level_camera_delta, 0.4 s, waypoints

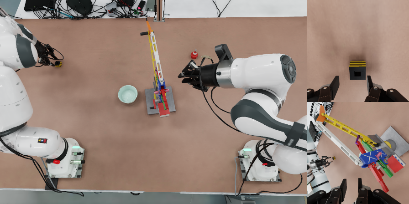R 100 631 358, -60 72 34, 56 69 -45, 26. L -685 1009 709, 26 96 -4, 10 2 100, 54. Camera 1060, -2 93 38, 100 3 0

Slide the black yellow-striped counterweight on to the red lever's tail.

R500500500500500500501 L499525507502499500501
